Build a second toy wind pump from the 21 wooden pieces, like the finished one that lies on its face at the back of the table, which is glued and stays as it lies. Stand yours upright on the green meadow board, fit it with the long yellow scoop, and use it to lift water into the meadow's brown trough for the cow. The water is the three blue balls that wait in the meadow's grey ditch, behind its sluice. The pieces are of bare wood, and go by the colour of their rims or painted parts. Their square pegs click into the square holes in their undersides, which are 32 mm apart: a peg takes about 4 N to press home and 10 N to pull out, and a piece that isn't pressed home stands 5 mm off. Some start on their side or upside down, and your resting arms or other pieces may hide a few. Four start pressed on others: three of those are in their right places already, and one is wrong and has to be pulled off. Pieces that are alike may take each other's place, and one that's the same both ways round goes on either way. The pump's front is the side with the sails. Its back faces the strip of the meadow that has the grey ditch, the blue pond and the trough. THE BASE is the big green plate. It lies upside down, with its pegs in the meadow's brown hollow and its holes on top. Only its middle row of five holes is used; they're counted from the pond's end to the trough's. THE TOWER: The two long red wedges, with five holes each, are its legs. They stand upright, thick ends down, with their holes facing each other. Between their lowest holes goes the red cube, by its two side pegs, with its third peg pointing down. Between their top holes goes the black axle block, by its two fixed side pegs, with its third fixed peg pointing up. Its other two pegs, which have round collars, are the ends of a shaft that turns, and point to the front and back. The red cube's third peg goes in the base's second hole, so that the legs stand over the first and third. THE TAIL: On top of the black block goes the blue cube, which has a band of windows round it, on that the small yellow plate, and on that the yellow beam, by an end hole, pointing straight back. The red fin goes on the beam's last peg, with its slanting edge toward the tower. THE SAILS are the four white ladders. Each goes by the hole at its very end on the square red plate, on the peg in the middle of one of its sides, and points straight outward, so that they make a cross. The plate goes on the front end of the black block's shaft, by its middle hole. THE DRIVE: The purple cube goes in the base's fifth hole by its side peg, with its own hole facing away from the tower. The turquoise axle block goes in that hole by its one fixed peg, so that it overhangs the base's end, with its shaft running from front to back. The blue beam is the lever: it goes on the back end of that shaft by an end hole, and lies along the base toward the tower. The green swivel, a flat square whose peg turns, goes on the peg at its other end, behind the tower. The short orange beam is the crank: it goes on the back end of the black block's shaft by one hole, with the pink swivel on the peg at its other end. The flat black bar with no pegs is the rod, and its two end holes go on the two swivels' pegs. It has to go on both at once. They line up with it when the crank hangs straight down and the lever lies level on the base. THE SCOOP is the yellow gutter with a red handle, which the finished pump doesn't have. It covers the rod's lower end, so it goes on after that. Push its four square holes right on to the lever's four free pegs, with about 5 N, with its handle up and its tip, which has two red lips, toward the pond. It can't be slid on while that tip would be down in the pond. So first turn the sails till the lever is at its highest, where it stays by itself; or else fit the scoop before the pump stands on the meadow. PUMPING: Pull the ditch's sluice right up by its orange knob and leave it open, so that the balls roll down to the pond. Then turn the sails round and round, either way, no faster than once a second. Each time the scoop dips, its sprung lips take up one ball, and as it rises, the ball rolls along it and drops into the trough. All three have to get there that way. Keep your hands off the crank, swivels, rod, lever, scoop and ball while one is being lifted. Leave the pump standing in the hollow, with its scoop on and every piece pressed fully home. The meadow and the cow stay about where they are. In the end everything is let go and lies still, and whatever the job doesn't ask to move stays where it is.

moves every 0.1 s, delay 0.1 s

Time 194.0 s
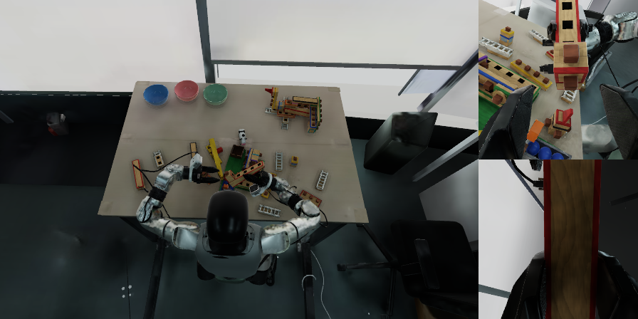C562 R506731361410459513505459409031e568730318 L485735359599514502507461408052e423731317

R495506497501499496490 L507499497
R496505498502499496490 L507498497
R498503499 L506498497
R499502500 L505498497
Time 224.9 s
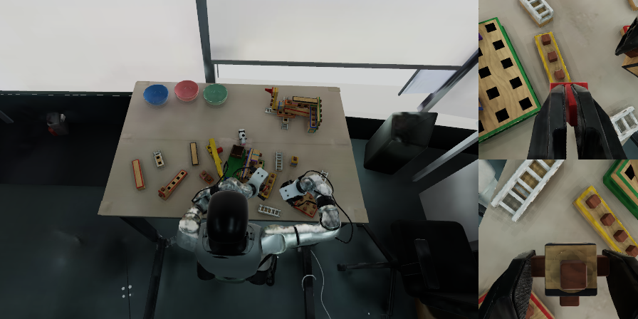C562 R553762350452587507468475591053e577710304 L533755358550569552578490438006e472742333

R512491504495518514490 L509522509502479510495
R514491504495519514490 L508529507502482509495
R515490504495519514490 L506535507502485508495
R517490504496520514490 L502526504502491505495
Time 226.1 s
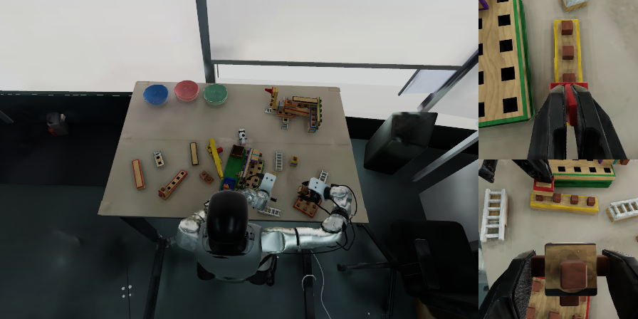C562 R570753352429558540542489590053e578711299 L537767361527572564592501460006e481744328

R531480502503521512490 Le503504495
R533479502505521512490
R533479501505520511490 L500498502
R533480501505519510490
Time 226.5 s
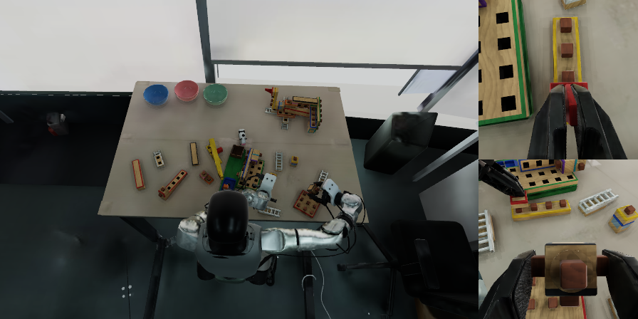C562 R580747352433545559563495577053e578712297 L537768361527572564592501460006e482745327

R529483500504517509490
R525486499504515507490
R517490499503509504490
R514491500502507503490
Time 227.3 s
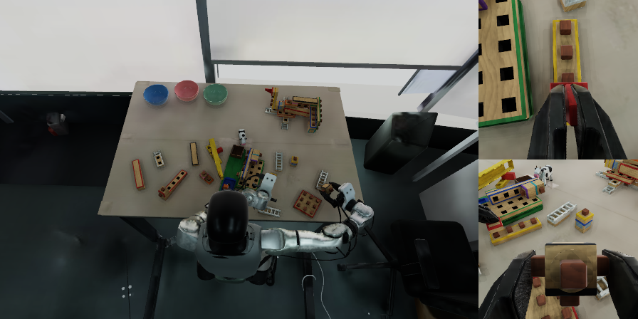C562 R590742351442532575580503561053e579714295 L537767361527572564592501460006e482745327

R512489502502506500490
R512493499500506500490
R509496498500505500490
R507496499501503500490
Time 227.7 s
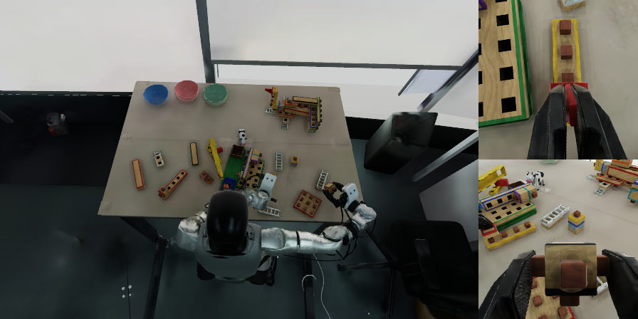C562 R593740352445530578582503557053e579715294 L537767361527572564592501460006e482745326

R505497499 Le502503496
R505497499 Le502503496
R504500498
R504499498
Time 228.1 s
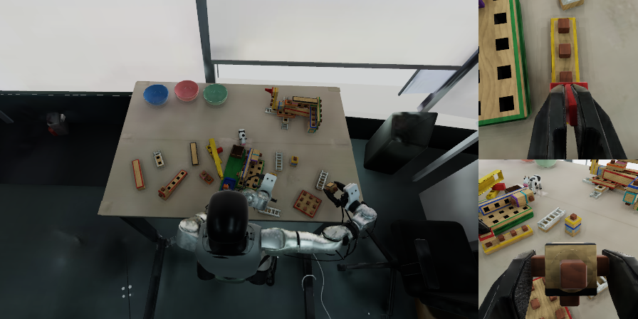C562 R594739352446529579583503555053e579715294 L537768361527572564592501460006e482745326

R503500498
R502500499
R502498500
hold
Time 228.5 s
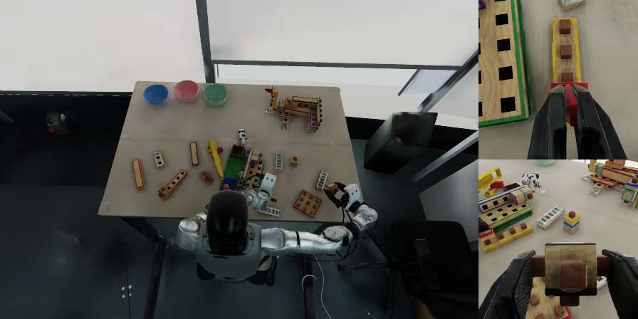C562 R594739351447530580584503555053e579715294 L537767361527572564592501460006e482745326

hold
hold
hold
L499501497502499499495
L499502494504498498495
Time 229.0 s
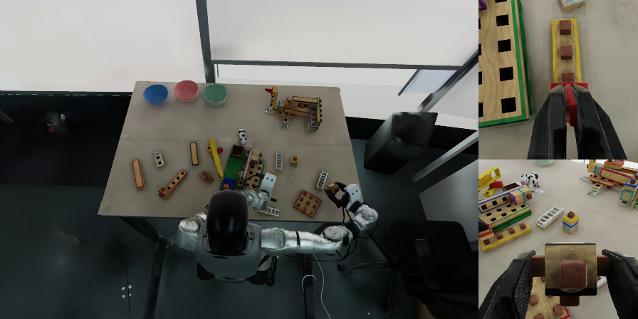C562 R594739351447530580584502555053e579715294 L537768361527572564592501460006e482746325

L499500494505498498495
L499500497505499499495
L500503499503500499495
Re500499499 L500503499e497502499
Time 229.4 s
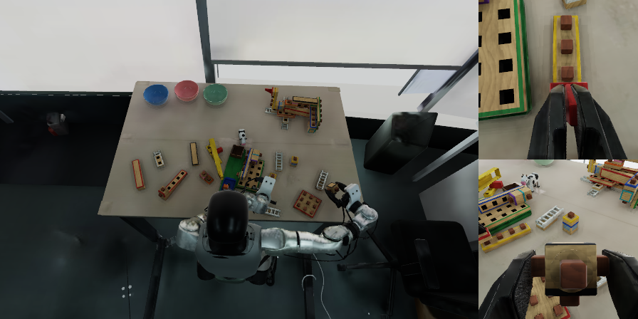C562 R594739351447530580584503555053e579715294 L536769360527569568593501462006e481748323

L501502499
L501502499
L501502499
hold
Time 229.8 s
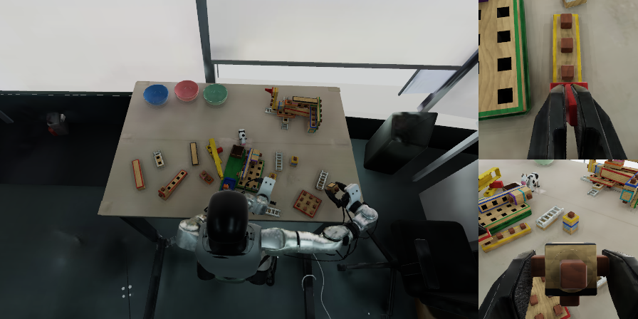C562 R594739351447530580584503555053e579715294 L537769359528568568592500462006e481748323

L499502500
L499503500
L500503500
L500502500
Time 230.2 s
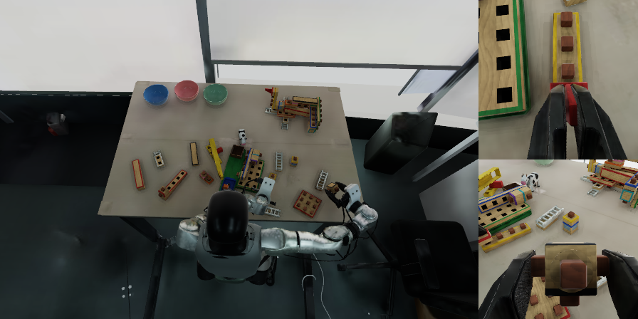C562 R594739351447530580584503555053e579715294 L536770359528568568592500462006e480749323

L500503500
L500503500
L499504500
L499503500
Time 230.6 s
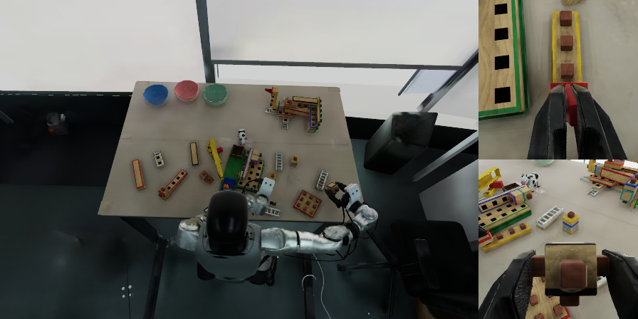C562 R594739351447530580584503555053e579715294 L536771359528568568592500462006e480749323

Re500499499 L499503500e500500500
L500503500
L500504499
L499506499
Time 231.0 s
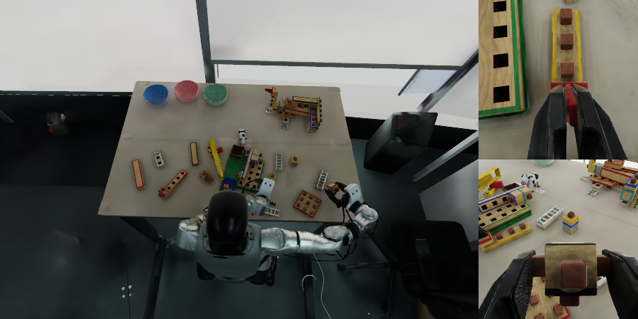C562 R594739351447530580584503555053e579715294 L536771359528568568592500462006e480749323

L499508499499500501495
L498510499
L497513499498500502495
L497513498498500502495
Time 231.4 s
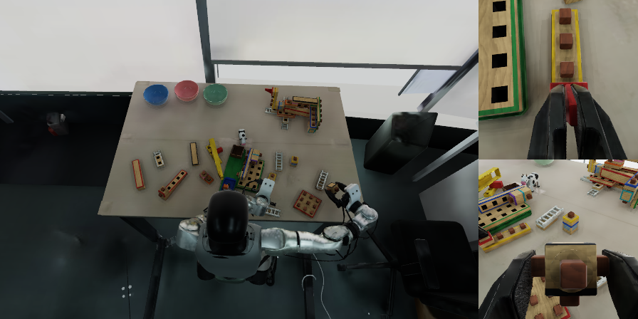C562 R594739351447530580584503555053e579715294 L537771360528567569593500462006e480749323

L500500500500500500495
hold
hold
L499502500
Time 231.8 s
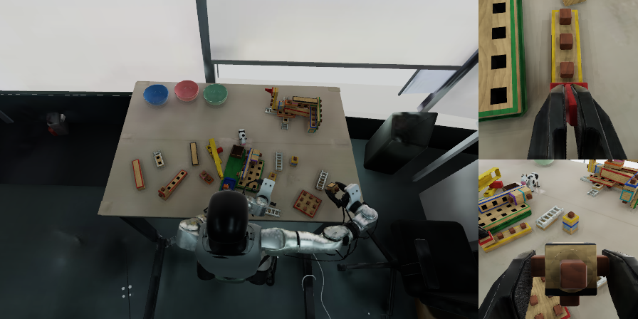C562 R594739351447530580584503555053e579715294 L537771360528566569593500462006e480749323

L499503500
L499503500497499501495
L499504500
Re500499499 L499504500e500499501
L499505499
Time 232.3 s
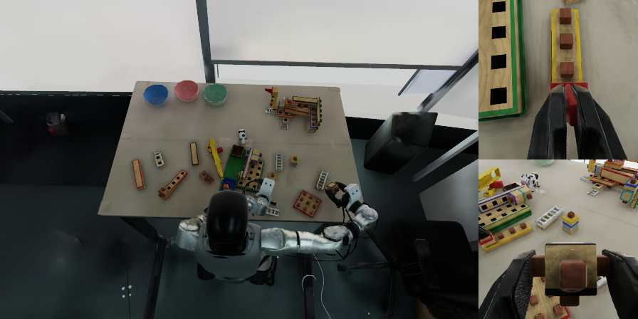C562 R594739351447530580584503555053e579715294 L537772360527567569593500463006e480749323

L498507499
L497510499499501502495
L497512498498501503495
L500500500500500500495
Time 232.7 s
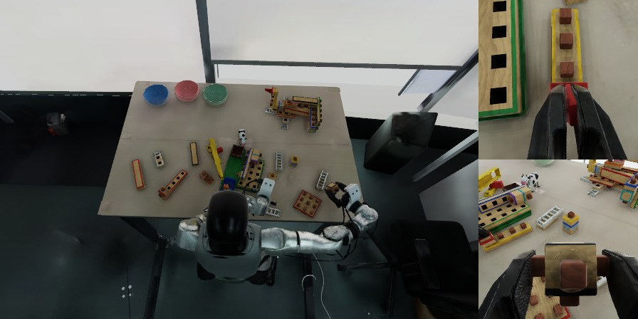C562 R594739351447530580584503555053e579714294 L537772360527567569593499464006e481749323

L500500500
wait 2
L499502499
L499502499498499501495
L499503499
L499504499
Re500499499 L499504499e499500500
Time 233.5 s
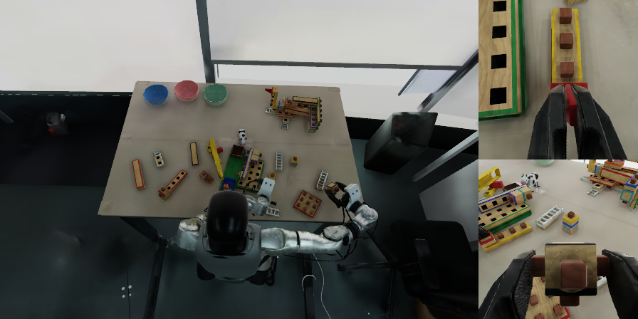C562 R594739351447530580584503555053e579714294 L537772360527567569593499464006e481749323

L498506499
L498508499499500502495
L497511498498501503495
L496513498497501503495
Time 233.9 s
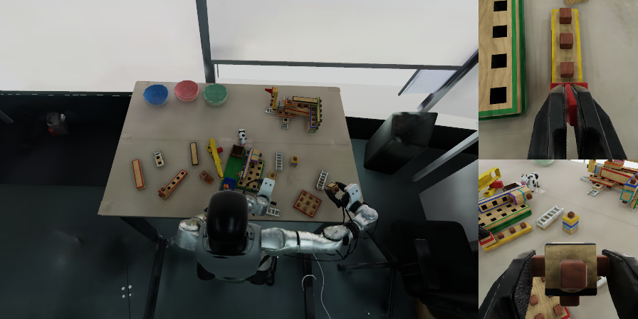C562 R594739351447530580584503555053e579714294 L537772360527567569594499465006e481749323

L496514497497501503495
Re500499499 L496514497497501503495e498502499
L500500500500500500495
hold
hold
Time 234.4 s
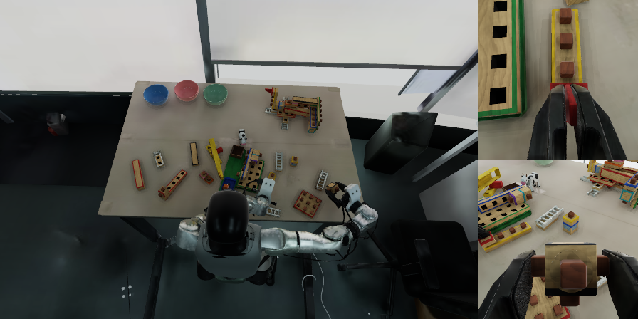C562 R594739351447530580584503555053e579714294 L537772360527567569594500465006e481749323

L499503500
L498502500
L497502500500499501495
L498503500
L498504500
L497506500499499502495
L497509499
Re500499499 L497509499e499501499
